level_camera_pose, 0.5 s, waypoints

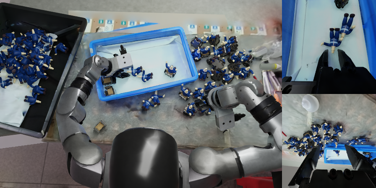R 205 766 230, -8 97 23, -95 -1 -32, 63. L -56 879 379, 59 79 17, 17 8 -98, 23. Camera 899, 0 95 31, 100 0 0
R551692307492597523405499468063 L486720345559579517517508402023

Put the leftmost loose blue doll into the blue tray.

R551692307491597523405499468064 L486719344559579517518508402024
